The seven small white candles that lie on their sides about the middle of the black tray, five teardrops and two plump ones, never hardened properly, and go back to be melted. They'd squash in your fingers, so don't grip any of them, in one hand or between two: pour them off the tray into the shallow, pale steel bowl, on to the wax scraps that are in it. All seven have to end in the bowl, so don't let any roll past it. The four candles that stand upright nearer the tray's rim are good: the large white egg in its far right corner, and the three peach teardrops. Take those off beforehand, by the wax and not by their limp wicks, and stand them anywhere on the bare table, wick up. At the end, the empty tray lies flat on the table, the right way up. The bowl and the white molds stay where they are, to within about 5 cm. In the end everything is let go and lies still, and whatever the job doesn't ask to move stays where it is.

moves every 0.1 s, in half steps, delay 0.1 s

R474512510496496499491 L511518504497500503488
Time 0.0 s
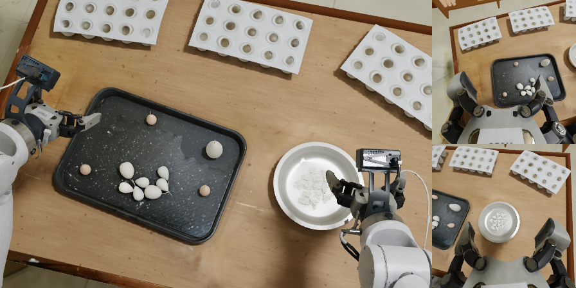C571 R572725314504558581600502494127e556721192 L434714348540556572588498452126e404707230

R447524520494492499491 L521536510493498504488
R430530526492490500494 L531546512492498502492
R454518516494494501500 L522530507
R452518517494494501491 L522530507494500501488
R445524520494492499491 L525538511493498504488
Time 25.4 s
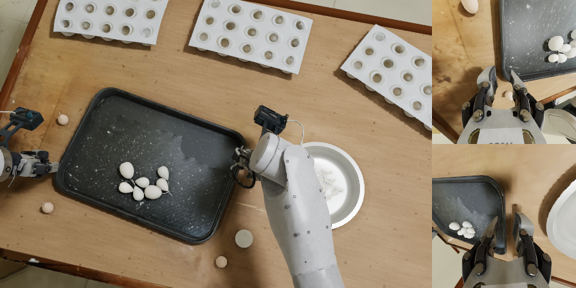C571 R518769331480594529588530464027e550712236 L407769331540588525588469465027e389698238

R496494511e508496507
R496492509e507496505
R500492510
R500492508
R498492509
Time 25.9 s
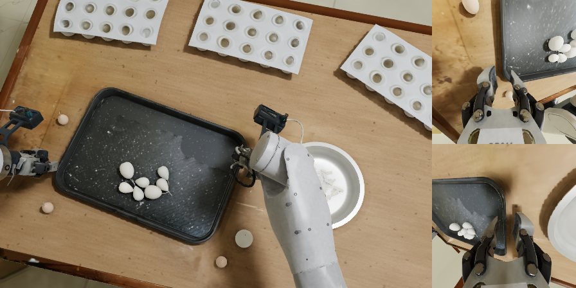C571 R518769331479593529588531464027e550711237 L407769331541588524588469465027e388697239

R498492509
R498492509
R498492509
R498492509
R497494505
R497496503
R497498503
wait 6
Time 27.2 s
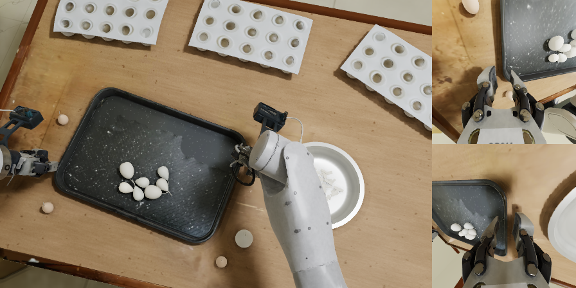C571 R518769332480593530588531464027e550711237 L407769331541588524588469465027e388697239

hold
R497512505500500500494 L507512503500500500494
R495524507500500500494 L511524506500500500494
R495526505 L513526505
R498516502 L509516502
R499512504500502500494 L509512504500500500494
R499512504500502500494 L509512504500500500494
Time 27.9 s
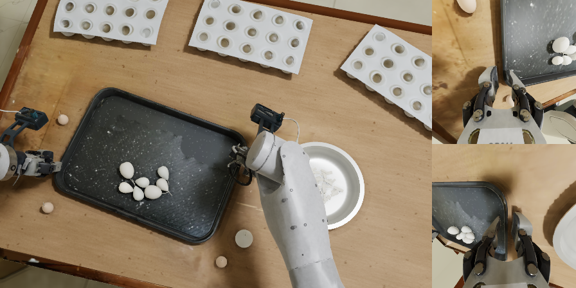C571 R517773334480593530588531464021e548710238 L408773332540588524588469464020e390698241

R497514503 L511514504
R497512505 L509514504
R497512505 L509514504
R499510504 L509512502
R500508502500500500484 L506508501500500500484
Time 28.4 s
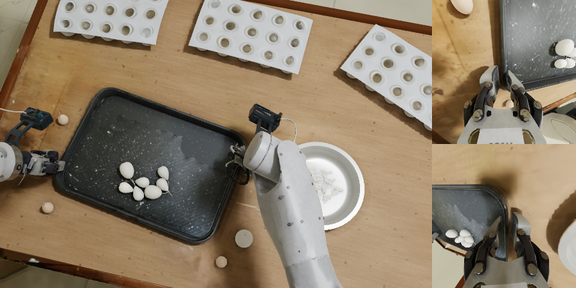C571 R516776335480593530588531464016e547710239 L410776333540588524588469464016e391699243

R500504502500500500484 L504506499500500500484
R500502500500500500494 L502504500500500500493
R500502500500500502495 L502504500500500500493
R500502498500500502495 L502504500500500500493
R502502498498502500495 L502504498
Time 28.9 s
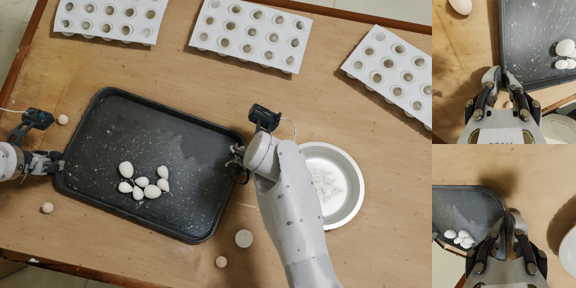C571 R516776335480593531588531465006e547710240 L410776334540588524588470464008e391699243

L503502497
L503502497
L503504497
L502504498
L502502498
L503502497
R527472512502500502495 L529468512502500502493
R553442527505500505495 L555432527505500503493
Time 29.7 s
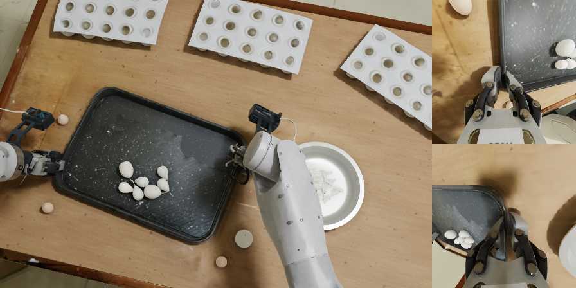C571 R516776335480593530588531464007e547709240 L410776334539589524589470465008e392699243

R562438538509502504495 L564428537508502500493
R551452534509502502495 L552446533506504501493
R544468523506502501495 L547466526504504501493
R546472525506502501495 L548470530504504501493
R553478525507504503495 L555474537504506501493
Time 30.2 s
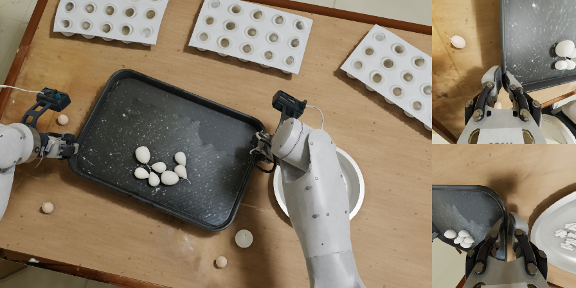C571 R528767340478592533587534464006e554708241 L422763341538589526589473462008e394699246

R559482528507506503495 L561478544504506501493e513494542
R563486527507508503495 L565480545504506501493e516492546
R541488520504504501495 L543486529504506501493
R541488518504504501495 L543488529504506501493
R549488520506506501495 L551488538504506501493
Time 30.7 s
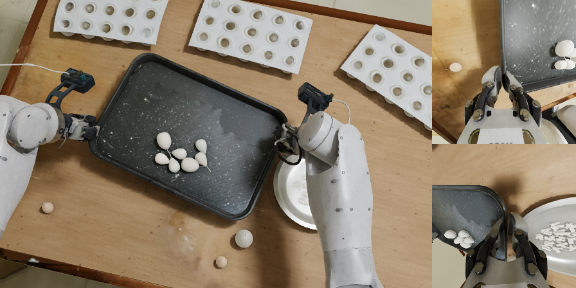C571 R540765344477590537584537461007e558706243 L434759349538589527587476457008e398699255

R562488523506508501495 L566482547504508501493
R543490519506506501495 L546486533
R543490517506506501495 L546486531504506501493
R549490518507506503495 L553488537504506501493e524484542
R562488521507508503495 L565482545504508501493e532480550
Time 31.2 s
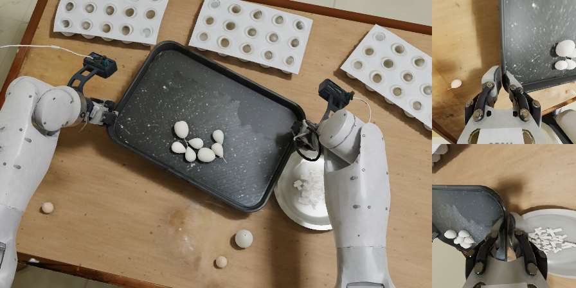C571 R551764347478589540581539458006e562705243 L446756358537589528585479452008e405697264

R542488515504506501495 L544486531502506502493
R540488516506506501495 L544486531504506501493
R549488518506506501495 L553486535504508501493
R562486519506508501495 L567480543504508501493
R542488515506506501495 L546484531504506499493
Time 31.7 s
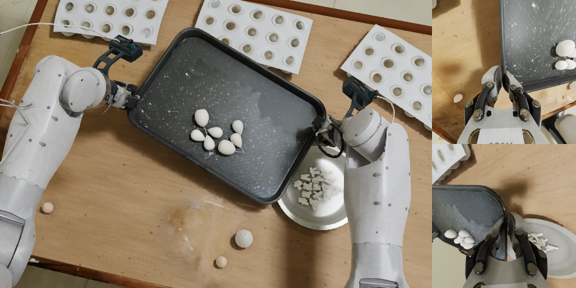C571 R562763350479587544578542454006e566703244 L458753367537588528583482447008e413693273

R542490515506506501495 L546484531504506499493
R549490516506506501495 L555486535504506501493
R564486519508508500495 L569478542507508503493
R544486515506506501495 L547482528504506501493
R542488515506504501495 L546482525504504501493
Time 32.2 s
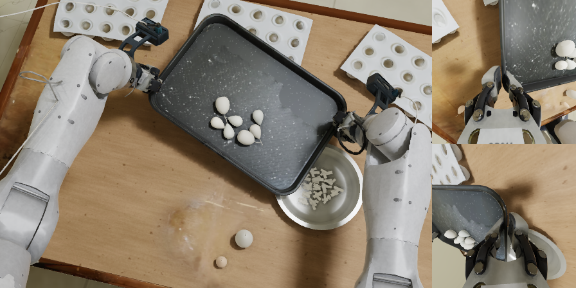C571 R574762353480585548575545451006e569701246 L471750375538588529580485441008e423687282

R551490517509506502495 L556482531506506501493
R566488518511508502495 L571476535509508502493
R544488513506506501495 L548482524506504501493
R544488513508504500495 L547480518506504501493
R553488517511504502495 L556476522509504502493
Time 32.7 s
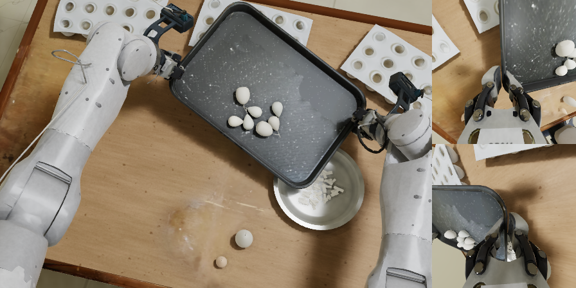C571 R584761355481583553572548450007e573697247 L482746381538587531577489437008e433681288

R567488518513506503495 L573468525511506504493
R544488515509504502495 L547476516509504502493
R529490510509502502495 L531480510507502503493
R525490511511500502495 L526480508509500502493
R525490509511502502495 L528474504511502502493
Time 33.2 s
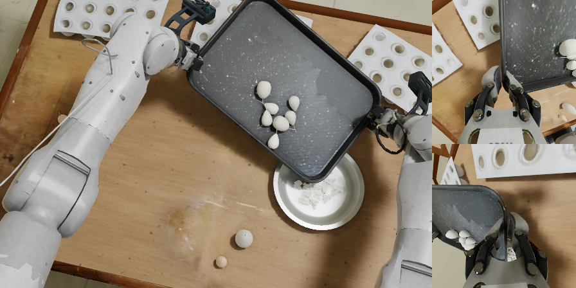C571 R593760358480578559569554452007e576694249 L493741385536586536576495435008e440676290

R517490504511502502495 L519474502511502502493
R509492502513502503495 L512476499509502502493
R508492500513502503495 L512476497509502502493
R509490502513502501495 L510476498511502502493
R509490504513502501495 L510476498511502502493
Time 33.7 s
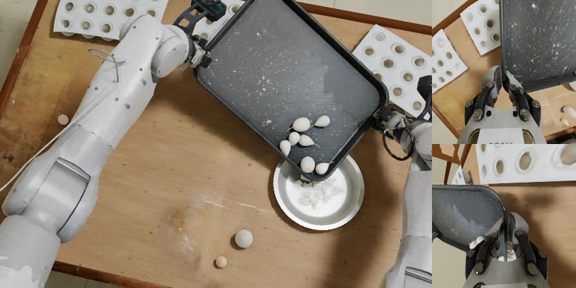C571 R596759358479572566567560455006e577696247 L497735385535584542575502434008e439679288

R509490502511502502495 L512476497511502504493
R511490502511502502495 L512474497511504504493
R511488502513502501495 L512474497511504502493
R510488500513504501495 L512476497511502502493
R509484496515504501495 L511476495513502501493
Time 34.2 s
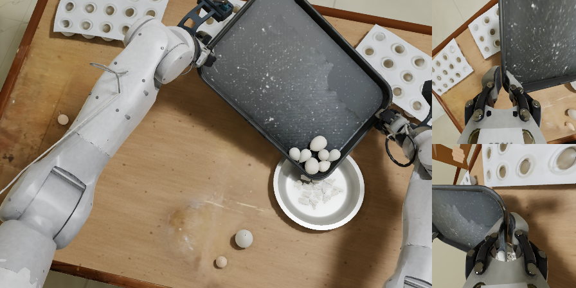C571 R597758358479566572565564459006e577699243 L499730384534580549573510433008e436682286

R511482495516504500495 L513472493512504499493
R512476491518506498495 L512470489516506498493
R513472487520506496495 L513468487518508498493
R514466479523508493495 L513470483523510495493
R512460473526510490495 L510470481525510490493
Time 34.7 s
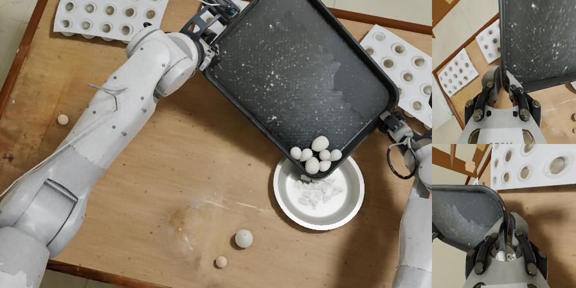C571 R599754355483556581563569465006e575707234 L502723382537573558570519431008e431686283

R510462469526510490495 L506476480523510491493
R505468474523510491495 L502482483519508492493
R503472479517508492495 L501486487515506493493
R503478487511504495495 L500490492511504495493
R504472481517504494495 L503480485515504495493
